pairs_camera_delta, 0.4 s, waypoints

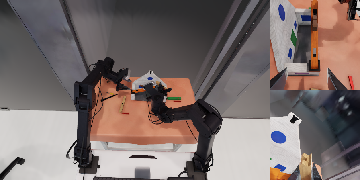R 149 -29 991, 18 -74 65, 73 -35 -59, 14. L -40 -32 1047, 79 41 46, -9 81 -57, 59. Camera 991, 0 -57 -82

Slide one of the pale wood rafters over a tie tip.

R: position x=-1 y=-5 z=-6 rotation rx=+1.3 ry=-0.5 rz=+1.1 grip=-14 | L: position x=+0 y=+0 z=+0 grip=+1
